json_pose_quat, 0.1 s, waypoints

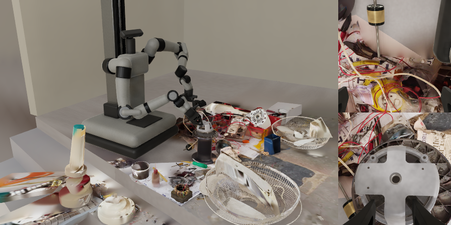R 452 76 246, 35 59 -73, 80 -59 -9, 35. L 298 185 274, -2 -1 -100, -100 -4 2, 89. Camera 1288 -1432 938, -54 77 -34, 82 58 0
{"right": {"position": [0.452, 0.076, 0.246], "rotation": [0.203, -0.835, -0.407, -0.309], "gripper": 0.035}, "left": {"position": [0.298, 0.185, 0.274], "rotation": [0.008, 0.720, -0.694, -0.004], "gripper": 0.089}}

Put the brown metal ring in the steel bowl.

{"right": {"position": [0.451, 0.077, 0.247], "rotation": [0.202, -0.839, -0.402, -0.306], "gripper": 0.039}}
